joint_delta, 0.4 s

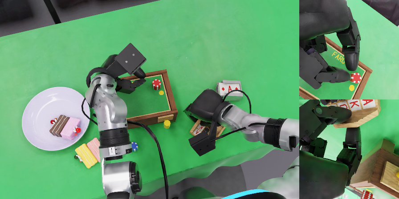R joints -35 -64 76 -3 -27 14 -14, 263 -170 30, 7 -12 -99, 76 65 -2, 7, tips 16 75 128, 16 90 123, -32 41 64. L joints -51 -8 10 30 58 29 -43, 379 -29 167, -28 -70 -66, -96 24 15, 6, tips 7 -79 119, 7 -92 127, -39 -44 57. Camera 72 59 771, 38 -13 -92, -34 -94 0

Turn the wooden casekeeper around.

R464486548533373369427494t500500500i500500500 L500500500500500500500497t500500500i500500500
